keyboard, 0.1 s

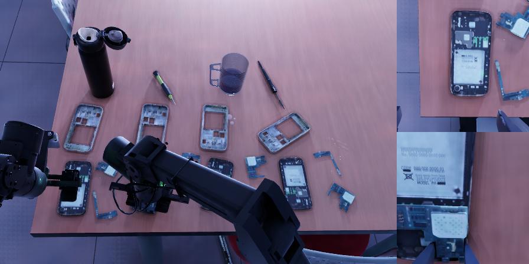R -56 850 308, 1 100 1, 98 -1 -19, 23. L -263 747 305, 0 95 31, 100 0 -1, 81. Camera 868, 5 86 51, 100 -6 0

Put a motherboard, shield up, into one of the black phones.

R> x6
